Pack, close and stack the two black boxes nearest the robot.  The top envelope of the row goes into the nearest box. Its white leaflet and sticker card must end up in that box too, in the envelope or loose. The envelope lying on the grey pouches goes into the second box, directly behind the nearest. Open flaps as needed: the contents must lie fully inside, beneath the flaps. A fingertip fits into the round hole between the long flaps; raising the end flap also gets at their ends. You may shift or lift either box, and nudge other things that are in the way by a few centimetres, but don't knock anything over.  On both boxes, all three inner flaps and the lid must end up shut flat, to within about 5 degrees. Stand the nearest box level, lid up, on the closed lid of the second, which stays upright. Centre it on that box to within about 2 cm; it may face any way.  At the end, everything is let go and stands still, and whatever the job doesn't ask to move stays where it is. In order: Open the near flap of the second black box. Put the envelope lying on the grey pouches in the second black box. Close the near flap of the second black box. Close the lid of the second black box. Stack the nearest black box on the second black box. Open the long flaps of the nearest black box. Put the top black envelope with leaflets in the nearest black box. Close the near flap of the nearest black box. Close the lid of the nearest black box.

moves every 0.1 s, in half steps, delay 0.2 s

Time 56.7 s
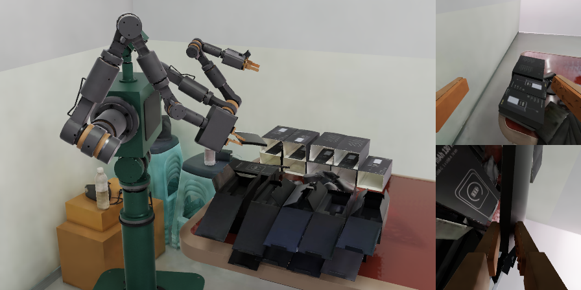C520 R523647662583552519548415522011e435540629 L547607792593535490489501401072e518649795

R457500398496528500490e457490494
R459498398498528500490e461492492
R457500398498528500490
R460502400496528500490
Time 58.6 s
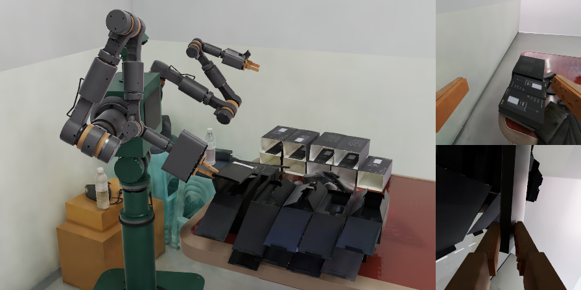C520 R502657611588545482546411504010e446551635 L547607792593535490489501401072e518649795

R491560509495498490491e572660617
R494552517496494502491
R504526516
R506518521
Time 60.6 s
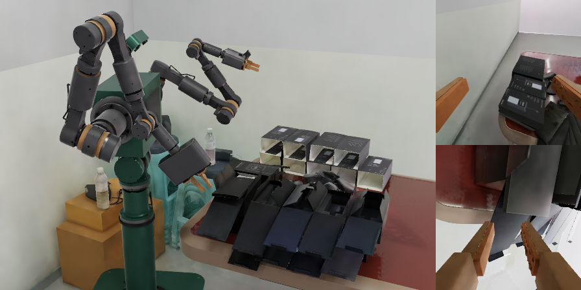C520 R495667611555583506583447482023e427540582 L547607792593535490489501401072e518649795

R520502482552498519500
R529506485566496515500
R537512484570498517506
R541514486570498517506
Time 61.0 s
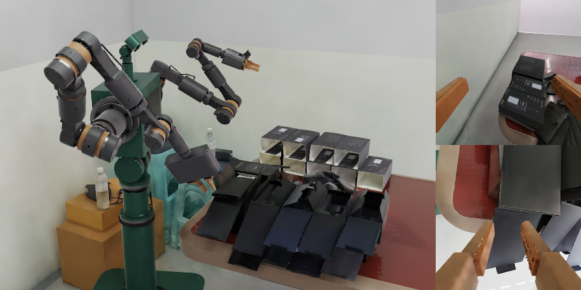C520 R498667608540583539591471469023e420556550 L547607792593535490489501401072e518649795

R535514486562500514500
R529516485552502513500
R519514490537500510500
R515512490525500508500
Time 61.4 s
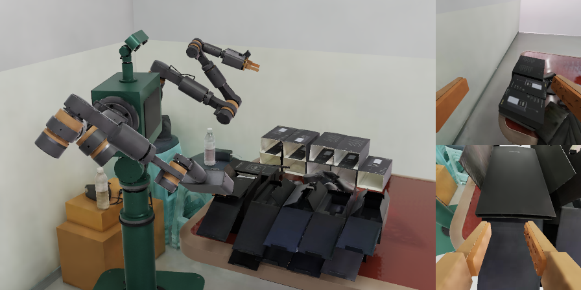C520 R506668606531560574593497464028e422582526 L547607792593535490489501401072e518649795

R508504497510500503500
R502504498
hold
hold
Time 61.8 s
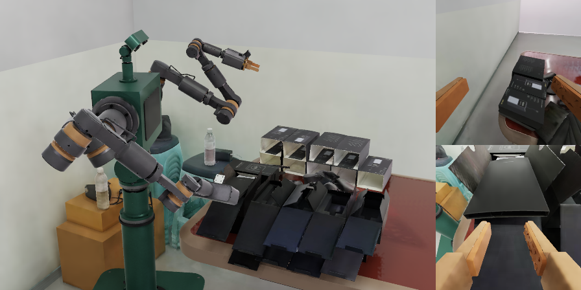C520 R508670605530553579593503463028e427588524 L547607792593535490489501401072e518649795

hold
R519504504
R537506508
R529506513
R518504514
R514502517
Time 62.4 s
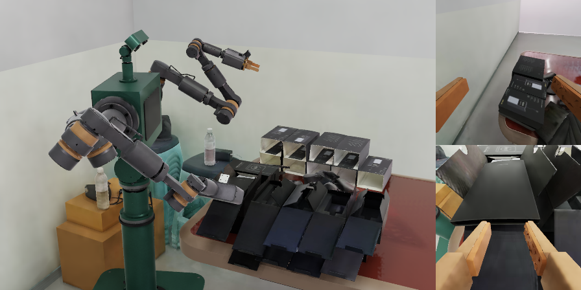C520 R513670606530553580593503463028e431588525 L547607792593535490489501401072e518649795

R512502519
R505500512
hold
hold
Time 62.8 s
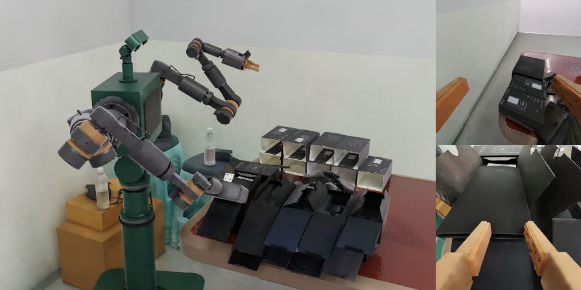C520 R515671609530553580593503463028e434587526 L547607792593535490489501401072e518649795

hold
R487504495
R475508490
R478506500
R485504512
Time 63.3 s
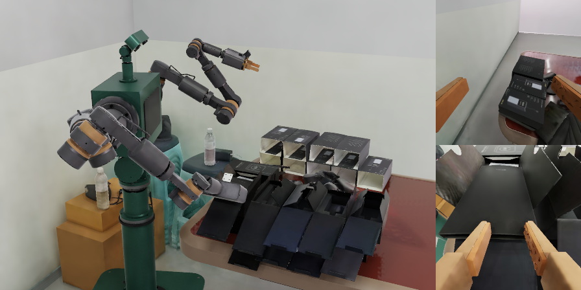C520 R512672609529553580593503464028e434588526 L547607792593535490489501401072e518649795

R496502521
R507500527
R511500529
R511502529
